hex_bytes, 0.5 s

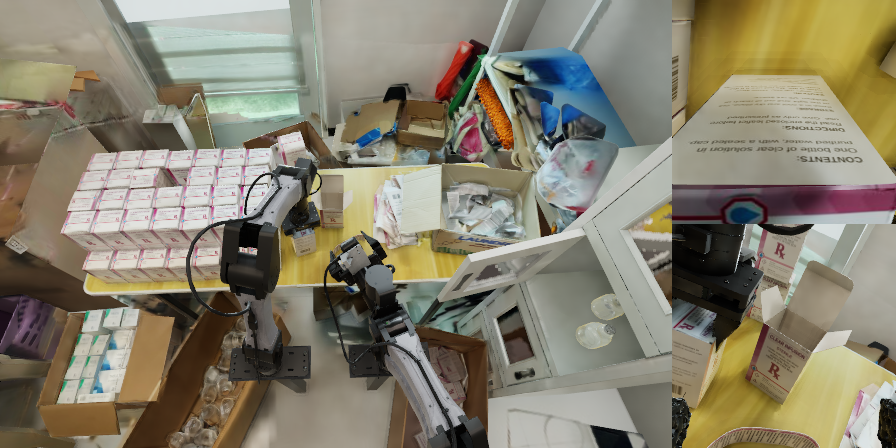R 12 789 392, -39 19 90, 85 -31 43, 93. L -122 872 478, -3 100 -1, 94 3 34, 55. Camera 960, -2 87 50, 100 2 0

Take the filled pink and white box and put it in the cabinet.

80080080080080080000068BABE4734FA6FC681DBA
